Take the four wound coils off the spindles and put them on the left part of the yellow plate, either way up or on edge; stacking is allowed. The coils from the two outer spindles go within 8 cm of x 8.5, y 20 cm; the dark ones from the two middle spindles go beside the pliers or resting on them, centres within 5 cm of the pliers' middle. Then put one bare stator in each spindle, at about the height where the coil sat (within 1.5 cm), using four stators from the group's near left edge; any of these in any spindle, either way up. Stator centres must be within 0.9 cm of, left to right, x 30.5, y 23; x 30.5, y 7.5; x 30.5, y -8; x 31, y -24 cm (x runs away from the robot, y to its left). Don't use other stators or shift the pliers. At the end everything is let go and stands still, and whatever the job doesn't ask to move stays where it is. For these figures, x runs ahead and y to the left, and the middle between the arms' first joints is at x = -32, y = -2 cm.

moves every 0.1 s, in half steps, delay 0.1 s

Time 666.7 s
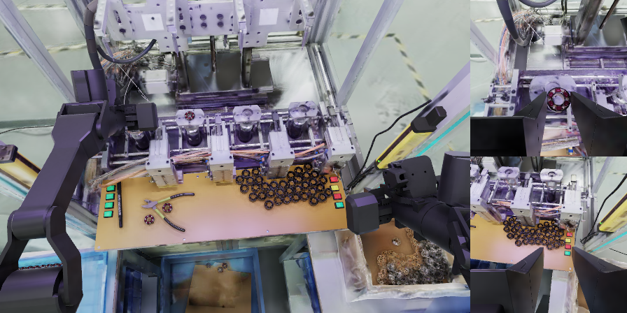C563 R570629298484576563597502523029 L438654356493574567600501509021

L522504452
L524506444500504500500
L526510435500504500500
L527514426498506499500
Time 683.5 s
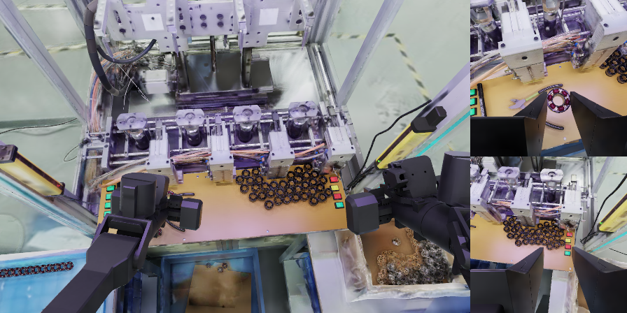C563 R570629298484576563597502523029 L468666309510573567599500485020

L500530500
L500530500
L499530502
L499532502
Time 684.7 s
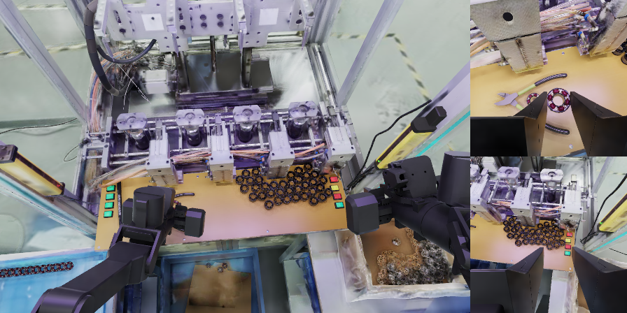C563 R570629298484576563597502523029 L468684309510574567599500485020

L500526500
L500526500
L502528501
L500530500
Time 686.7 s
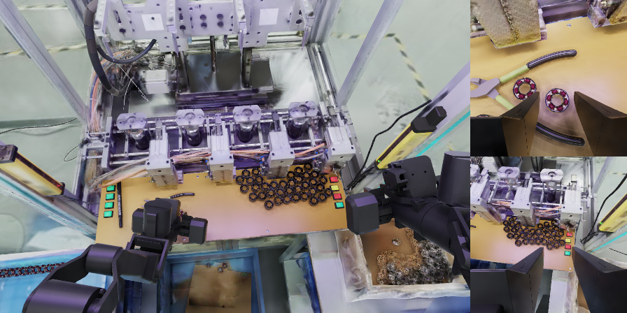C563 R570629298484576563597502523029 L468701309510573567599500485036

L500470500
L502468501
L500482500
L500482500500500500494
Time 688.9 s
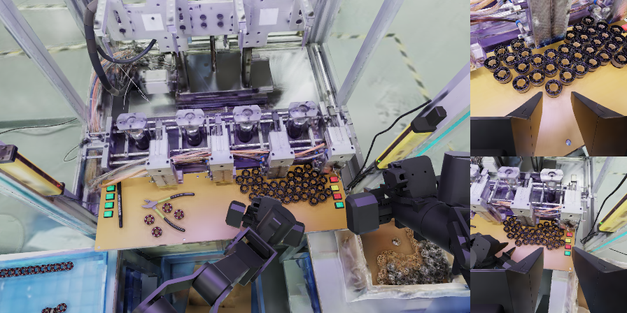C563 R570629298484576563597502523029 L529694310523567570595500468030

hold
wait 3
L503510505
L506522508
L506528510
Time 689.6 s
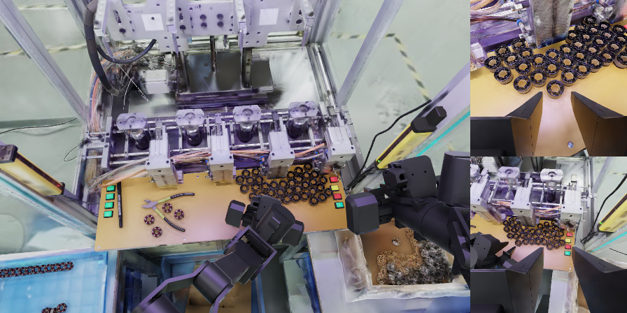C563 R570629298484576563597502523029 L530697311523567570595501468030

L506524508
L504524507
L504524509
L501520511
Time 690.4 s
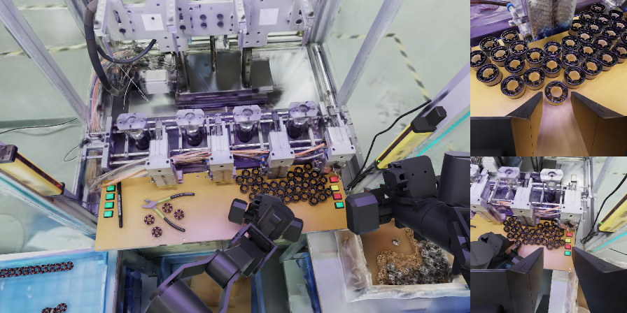C563 R570629298484576563597502523029 L531703315523567570595501469030

L502500507
L500502500500502500494
L500502500500502500494
L498504499500500500488
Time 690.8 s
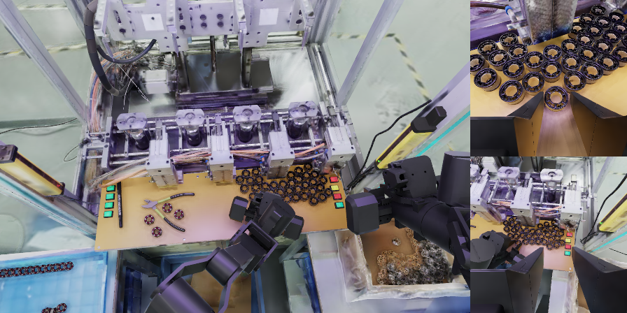C563 R570629298484576563597502523029 L531703315524567570595501468024

L500500500500500500488
L499500498500500500494
L499502498500500500488
L499488498500500500494
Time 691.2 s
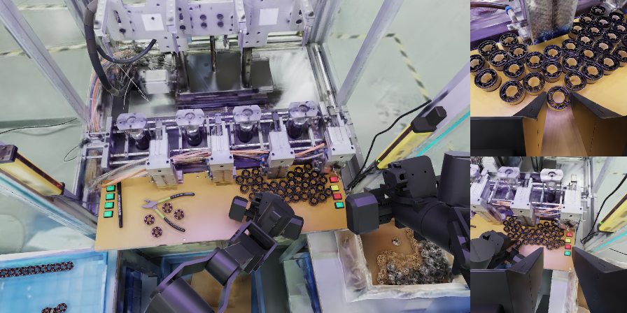C563 R570629298484576563597502523029 L531703316524567570595501468021

L498476499500500500494
L500482500500500500494
L501478498501500498504
L498476493
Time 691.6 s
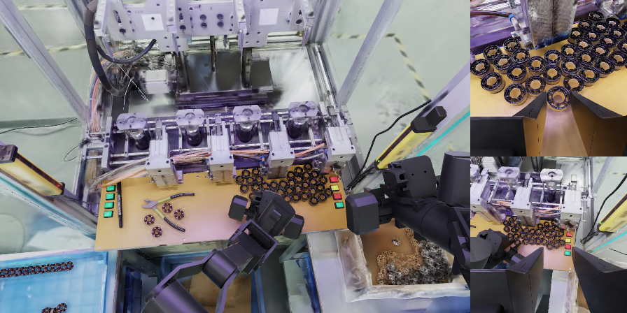C563 R570629298484576563597502523029 L531699315523567570595501468021

L496468493
L496468493
L496470491
L498468493
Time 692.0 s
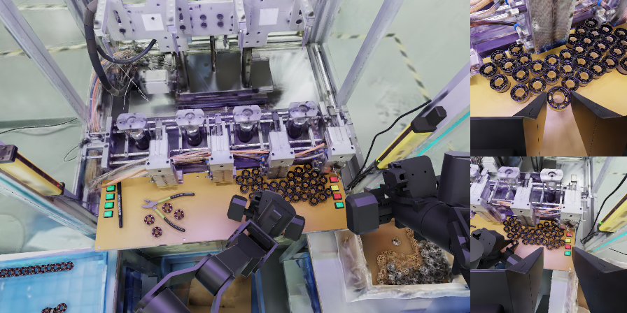C563 R570629298484576563597502523029 L530694313524567570595500468021

L498474491
L498474493
L498472493
L497468495
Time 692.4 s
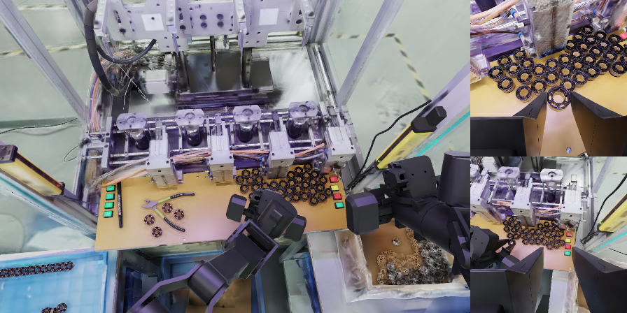C563 R570629298484576563597502523029 L530689312524567570595500468021

L495468496
L495470495
L497468495
L497470495
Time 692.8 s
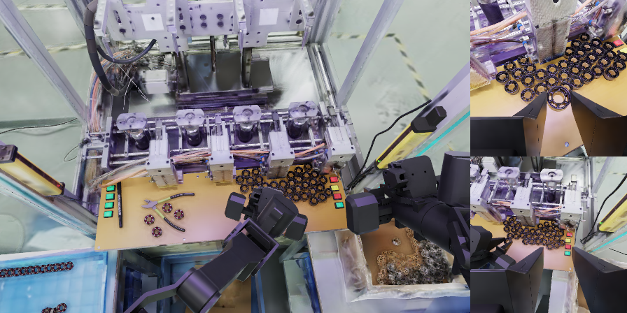C563 R570629298484576563597502523029 L529682311524567570595500468021

L497470495
L497470495
L497470497
L497468495
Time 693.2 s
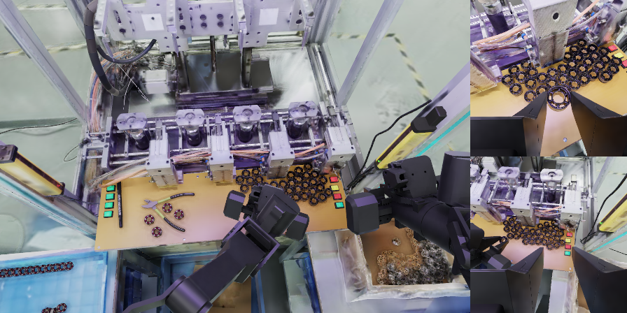C563 R570629298484576563597502523029 L528677310524567570595500468021

L497468495
L497468495
L497470497
L497468497
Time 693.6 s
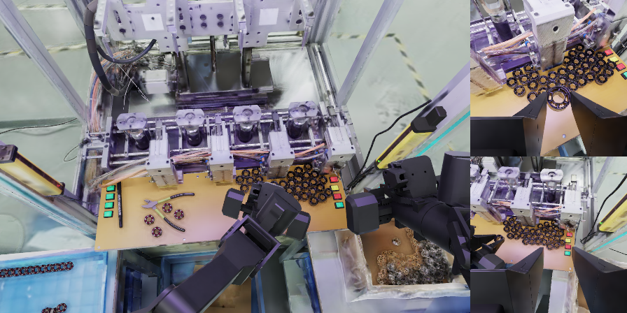C563 R570629298484576563597502523029 L528671309524567570595500468021

L497468497
L497466497
L497468497
L497466495
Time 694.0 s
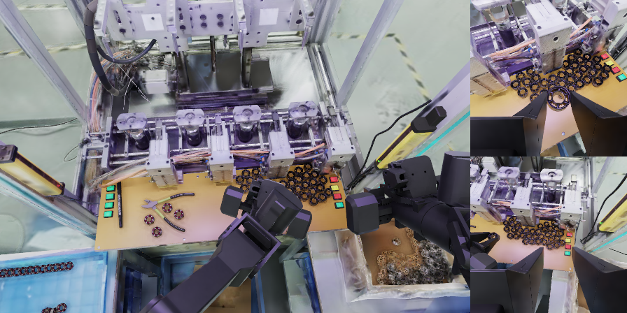C563 R570629298484576563597502523029 L527666308524567570595500468021

L497468495
L499470496
L499482498
L500492500
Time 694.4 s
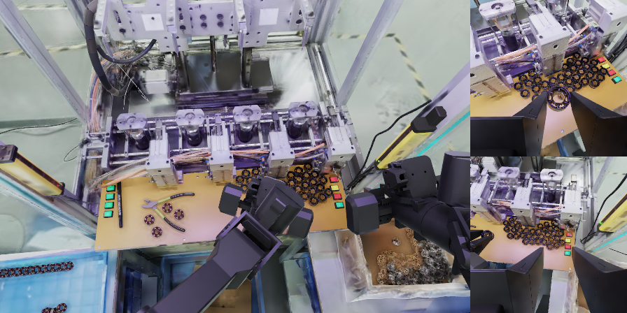C563 R570629298484576563597502523029 L527661308524567570595500468021

hold
hold
L501496502
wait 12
L491500510499498502500
L469500537498494501500
L436496574497488503500
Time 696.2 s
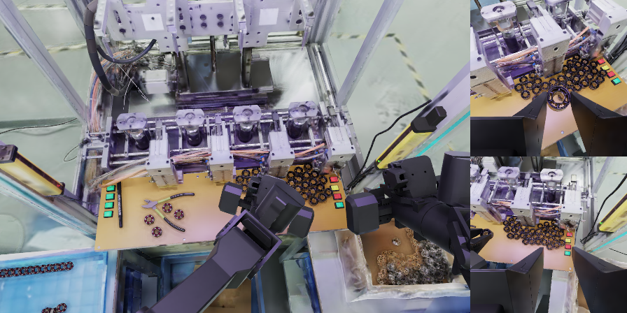C563 R570629298484576563597502523029 L523660313521568570596500471021

L400494607497482503500
L366492625495478503500
L333492630495474503500
L308492623495474503500
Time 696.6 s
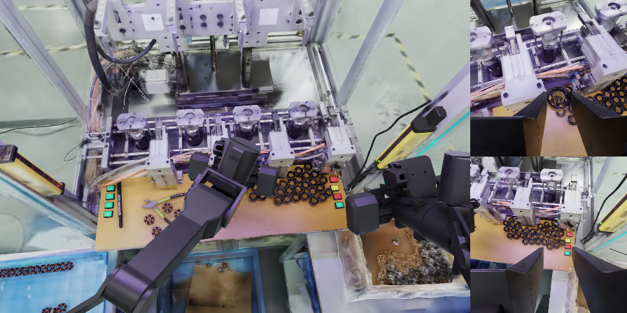C563 R570629298484576563597502523029 L500659334511570570599501484021

L287490609496472501500
L283492587496474501500
L294494563496476499500
L318496541498480499500
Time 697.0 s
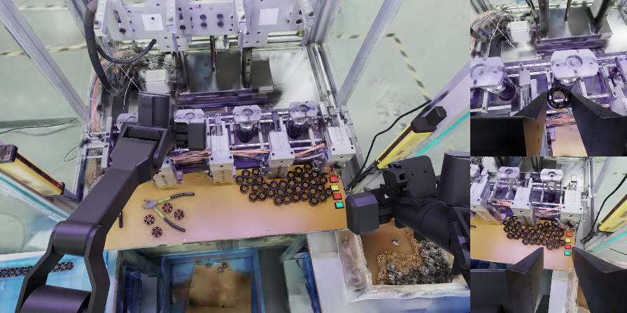C563 R570629298484576563597502523029 L457659353497572569600501503021

L357496523498486499500
L416500510498492499500
L468498504
hold
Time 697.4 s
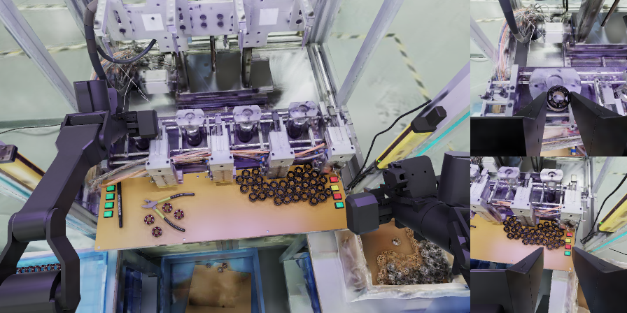C563 R570629298484576563597502523029 L437658356493573568599501510021

hold
hold
hold
L500502506512500501500
L498504514526500503500
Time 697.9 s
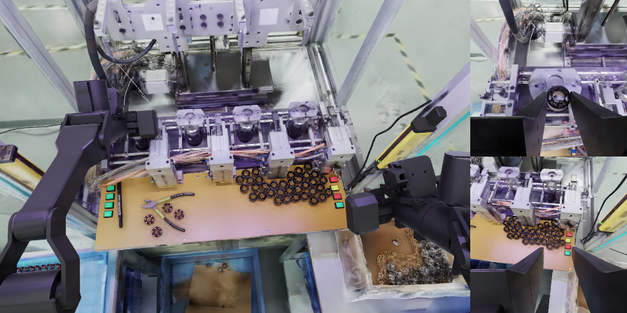C563 R570629298484576563597502523029 L437658356493572569599500510021

L498508516532500505500
L498504516532500503500
L497508520529500502500
L497512524524500503500
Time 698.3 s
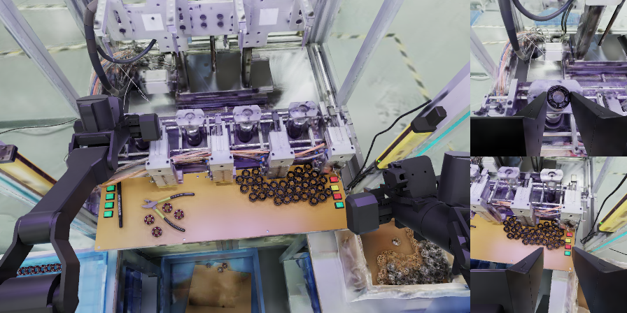C563 R570629298484576563597502523029 L437660360491554583599500510021

L497514526524500503500
L498512514514500502500
L498514506
L499516502
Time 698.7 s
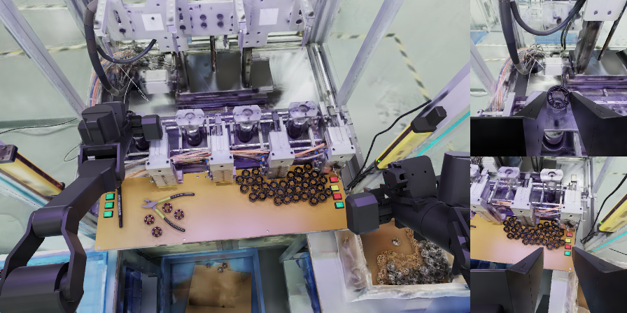C563 R570629298484576563597502523029 L436663364491545589599500510021

L499518502
L500516500
L499510496
L501512490
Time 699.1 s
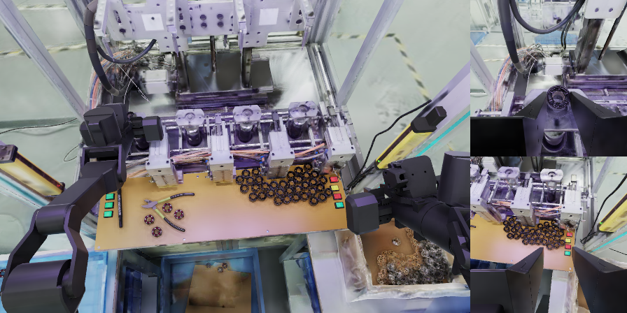C563 R570629298484576563597502523029 L436664364491544589599500510021

L497514487
L501512488494500500500
L500512492480500499500
L499508496468500497500
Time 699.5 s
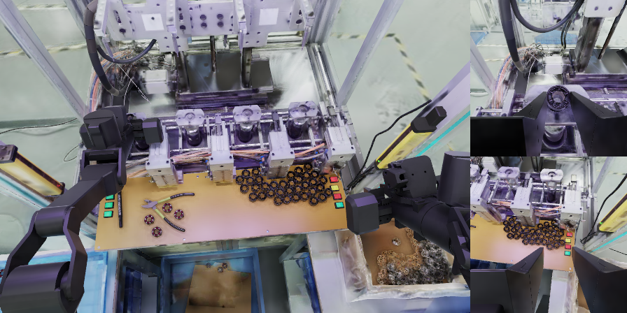C563 R570629298484576563597502523029 L436664362491547588599500510021

L498504501466500497500
L500506500468500497500
L498506499478500498516
L499506498488500499516
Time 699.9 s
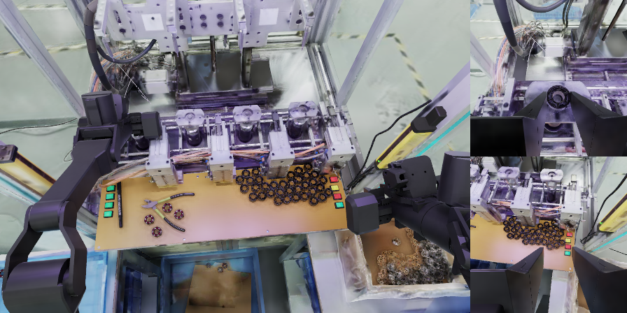C563 R570629298484576563597502523029 L437665363492565576600501510026

L499504498494500500511
L498496501
L500492500
L502486501
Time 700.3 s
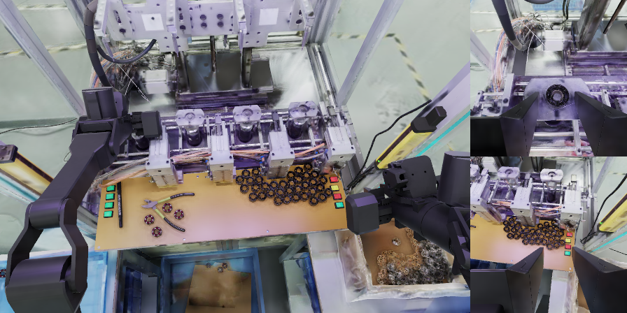C563 R570629298484576563597502523029 L436665362492567574600501510037

L500482492498500499494
L500476484494500498494
L501478480492500500500
L503476482492500500500
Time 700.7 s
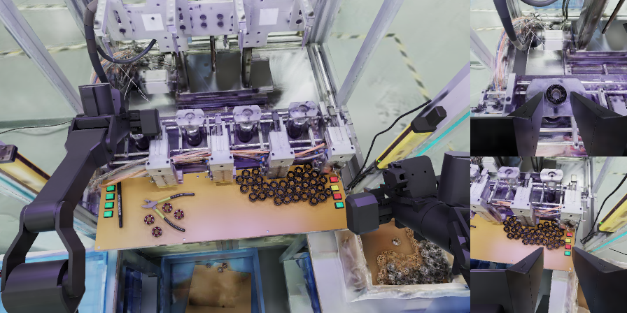C563 R570629298484576563597502523029 L437661360493570571600500510031

L503476482492500500500
L503474482492500500500
L499482487
L500492494
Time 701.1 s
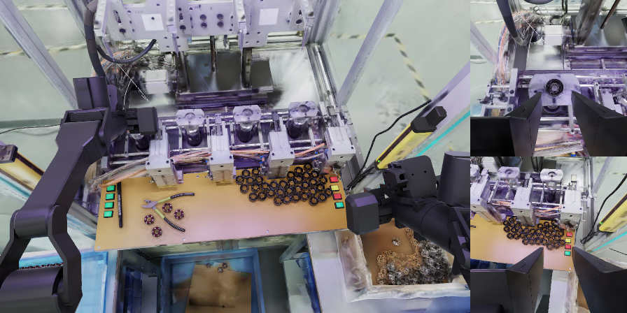C563 R570629298484576563597502523029 L437656357493573568600500509031

hold
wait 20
L501498496
L501490482
L505478460498502499500
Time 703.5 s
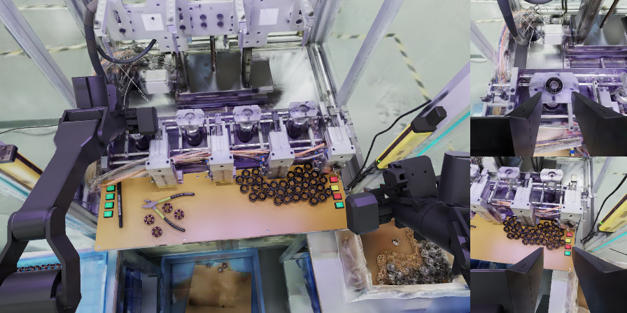C563 R570629298484576563597502523029 L437656355493573568600501509031

L509472438496504499500
L512468420496506499500
L512470404496508501500
L514474390496508501500
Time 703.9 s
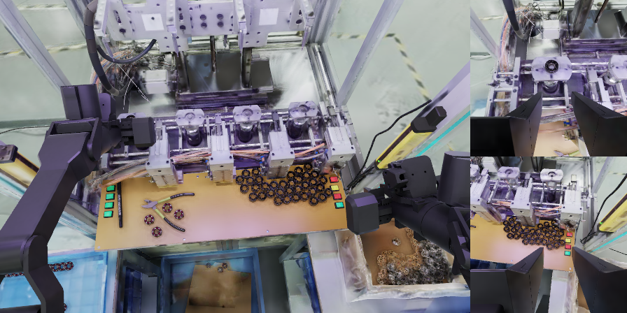C563 R570629298484576563597502523029 L439649340495575566600501506031

L517482378496508501500
L518490374496508501500
L518500374496508501500
L519512379496506499500
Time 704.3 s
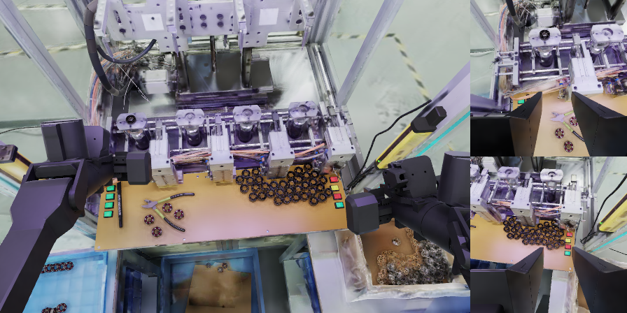C563 R570629298484576563597502523029 L443645316499576565600501501031

L517522386496506499500
L515526400496506499500
L512526418496506501500
L508520440
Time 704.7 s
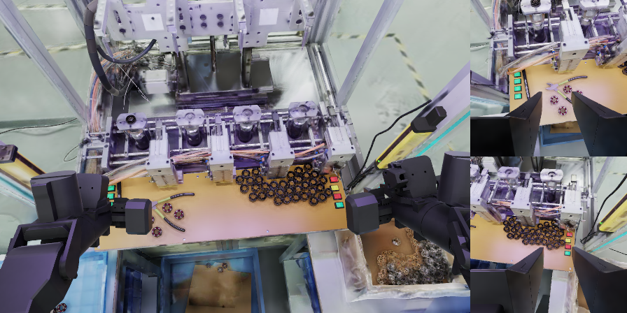C563 R570629298484576563597502523029 L446648295502578563600500497031

L506512464
L502506486
L501502496
hold
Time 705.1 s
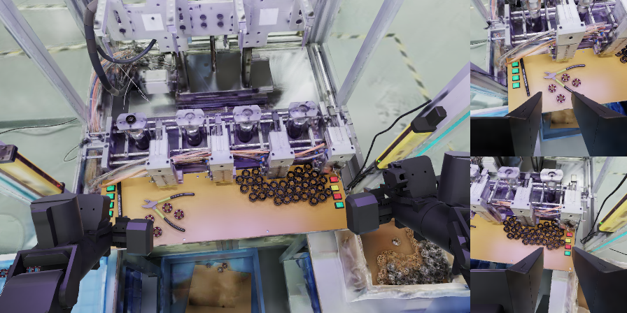C563 R570629298484576563597502523029 L447650291502578563600501496031

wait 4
R499504504
R492512514
R483526531
R476542543
R464556554500498500500
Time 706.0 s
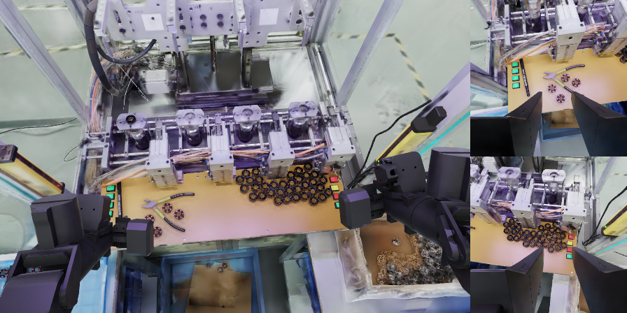C563 R566635304483576563597501524029 L447650291502578563600501496031

R456568561
R447580558500496500500
R438590553
R429598547
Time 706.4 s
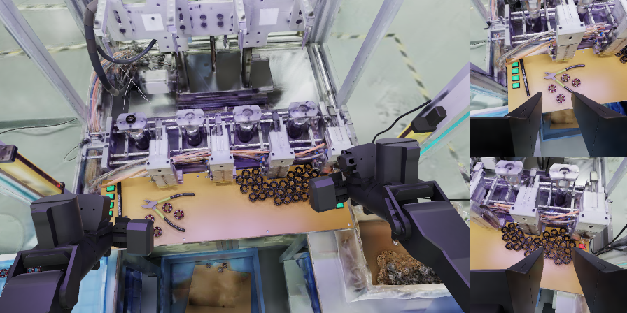C563 R556649314482576562596501527029 L447650291502578563600501496031

R426604536500498500500
R423606522
R426606511502496501500
R429602501
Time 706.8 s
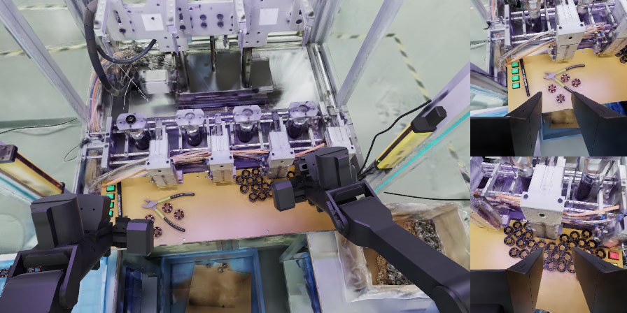C563 R541670319481576562596501528029 L447650291502578563600501496031

R436594491501498502500
R445584483502498501500
R454572479502498501500
R466558480
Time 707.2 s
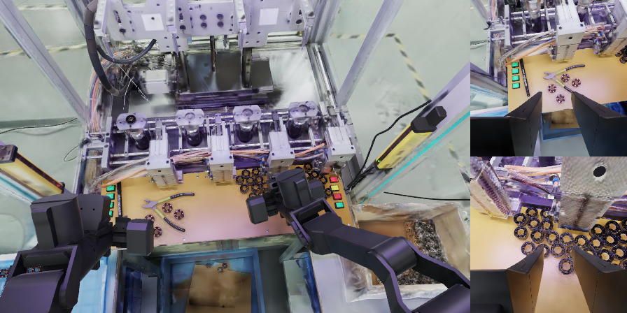C563 R530687316479575563595501530029 L447650291502578563600501496031

R476544483501500502500
R487526488
R495510495
R501504498
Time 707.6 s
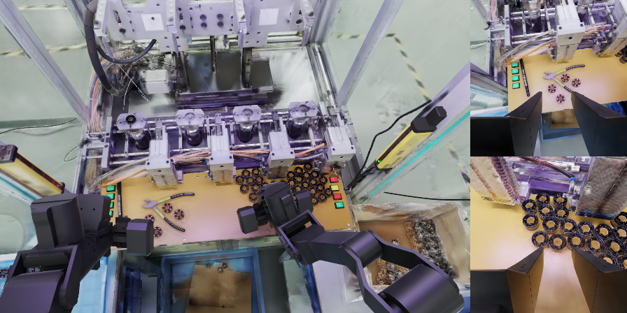C563 R526693314478574564595502531029 L447650291502578563600501496031

hold
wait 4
R499506510500500500494
R494510521500500500494
R494512528500500500488
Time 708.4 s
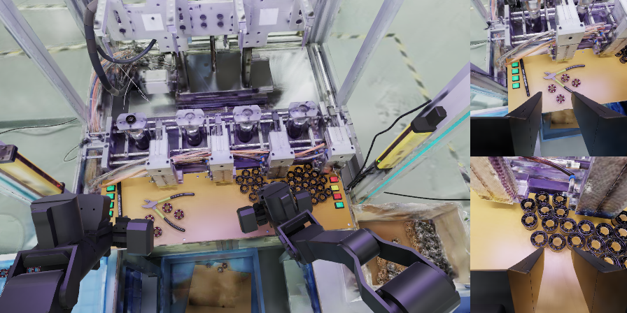C563 R526694316479574564595502530019 L447650291502578563600501496031

R493510527500500500489
R495510517500500500488
R496514513500500500495
R495518511500500500495
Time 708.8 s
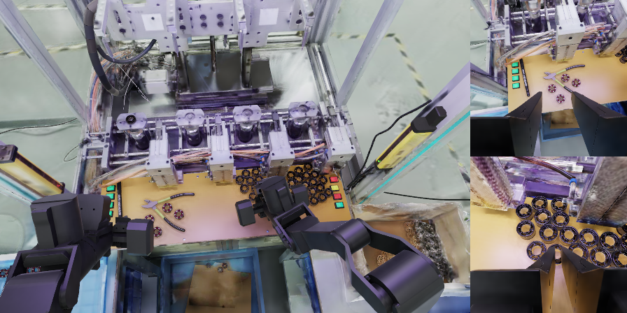C563 R525697320479574563595502530000 L447650291502578563600501496031

R498518508
R499514504
R501512498
R501508496
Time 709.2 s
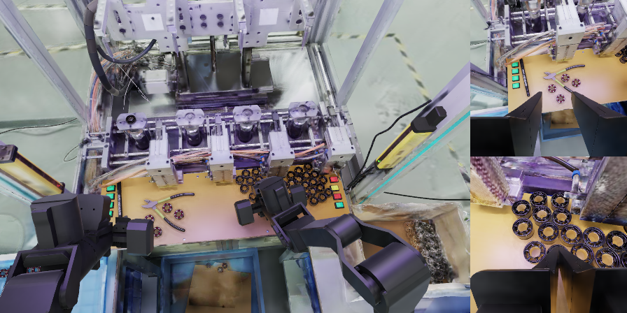C563 R525700321479574564596502530000 L447650291502578563600501496031

R502506486
R503506476
R505506468
R505504466
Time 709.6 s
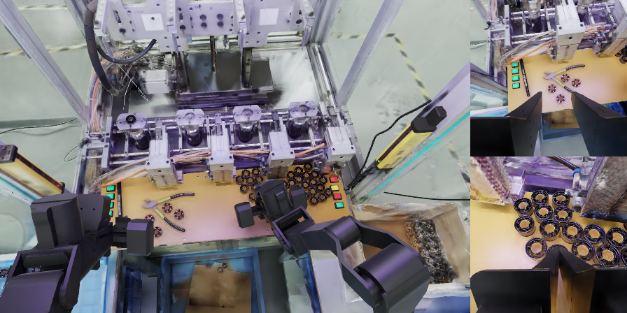C563 R525700318479573565595502530000 L447650291502578563600501496031

R504506476
R503502488
R503494497
R501492496
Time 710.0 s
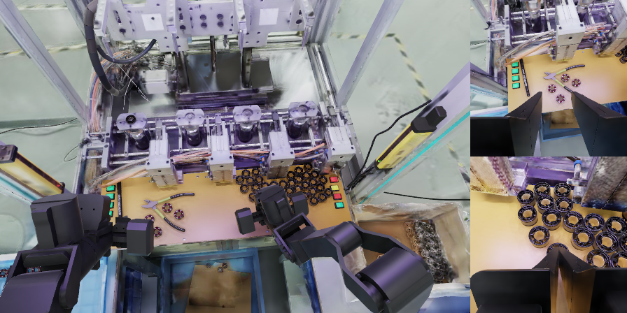C563 R526700315479574564595501530000 L447650291502578563600501496031

R501488496
R500488500500500500536
R501490498500498500536
R501502498500498500526
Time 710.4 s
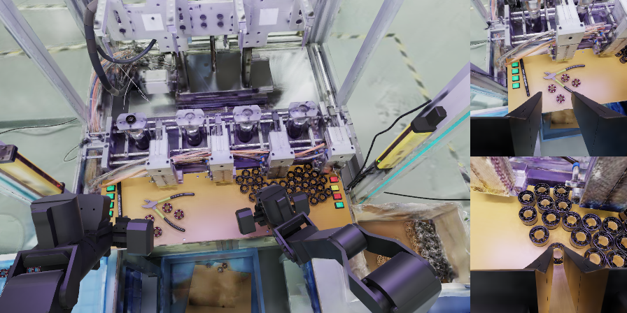C563 R526698314479574563595501530034 L447650291502578563600501496031

R501512498500500500505
R500516500
R499516502
R499514502
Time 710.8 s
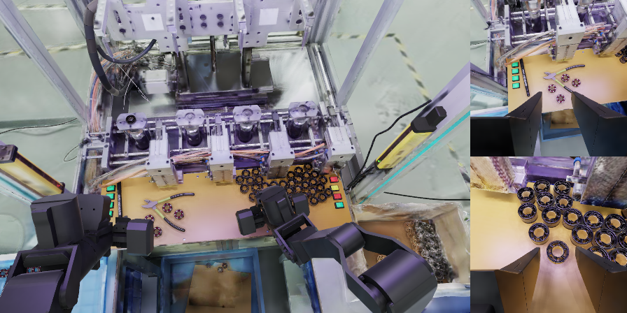C563 R526700314479575563595501530036 L447650291502578563600501496031

R498510501
R500506500
hold
R500500500500500500494
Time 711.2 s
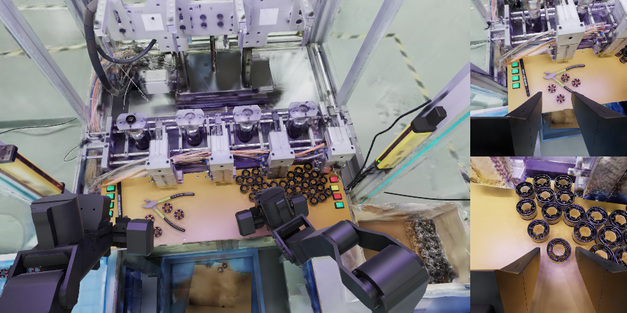C563 R526702314479574563595501530036 L447650291502578563600501496031

R500500500500500500494
R500502500500500500488
R500500500500500500488
R499498502500500500488
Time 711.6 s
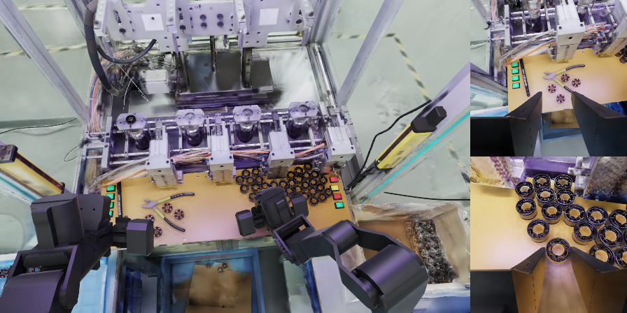C563 R526702314479574563595501530022 L447650291502578563600501496031

R498498499500500500488
R500486500500500500488
R502476499500500500488
R501482498500500500494
